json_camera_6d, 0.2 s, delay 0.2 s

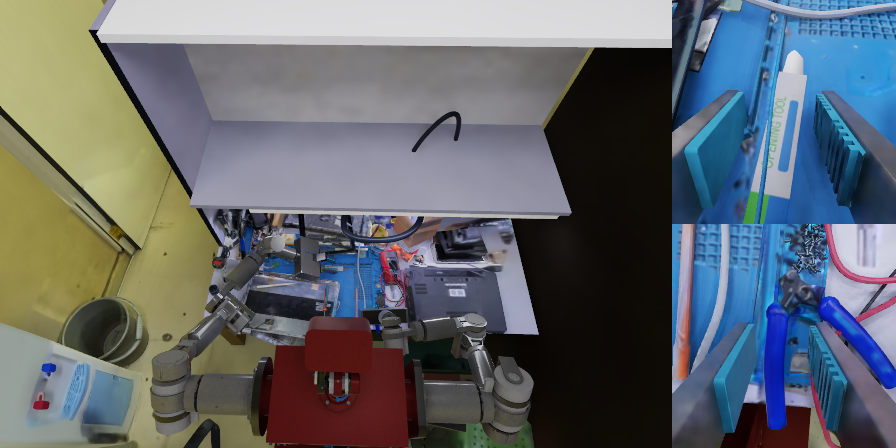R 148 307 1306, 0 15 99, 100 -5 1, 30. L -12 161 1428, 76 29 58, 6 86 -51, 36. Camera 1328, -1 -51 -86
{"right": {"position": [0.148, 0.307, 1.306], "rotation": [-0.046, -0.988, 0.148, 0.999, -0.045, 0.008], "gripper": 0.030}, "left": {"position": [-0.012, 0.161, 1.428], "rotation": [0.646, -0.425, -0.634, 0.063, 0.857, -0.511], "gripper": 0.036}}

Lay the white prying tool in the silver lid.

{"right": {"position": [0.148, 0.307, 1.306], "rotation": [-0.045, -0.988, 0.148, 0.999, -0.044, 0.008], "gripper": 0.030}, "left": {"position": [-0.012, 0.161, 1.429], "rotation": [0.641, -0.430, -0.636, 0.065, 0.856, -0.513], "gripper": 0.034}}
